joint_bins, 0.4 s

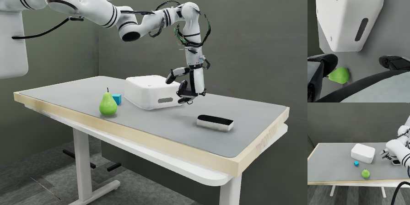R joints 70 -75 -29 55 -52 -94 28, 404 -136 90, 27 78 -57, -4 -58 -81, 68, tips -8 21 156, -8 116 164, -17 65 85, -34 67 76, -52 69 66. Camera -564 -546 347, 85 44 -28, 46 -89 0

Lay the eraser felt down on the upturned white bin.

121 115 105 141 125 140 93 201 128 128 128 128 128 128 128 128 128 128 128 128 128 128 128
